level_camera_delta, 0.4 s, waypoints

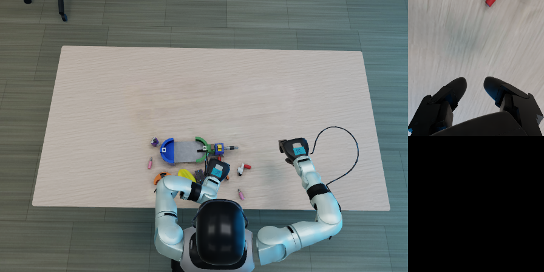R 329 1053 251, -2 100 0, -42 -1 91, 24, tips -11 66 126, -10 97 124, -47 42 56. L 73 1146 191, 1 100 1, 61 -1 79, 13, tips 9 70 124, 10 90 128, 46 40 54. Camera 1200, 1 95 30, 100 -1 0

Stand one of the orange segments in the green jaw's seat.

R500500500500500500506t500500500i500500500 L492449509499496500487t500500500i500500500
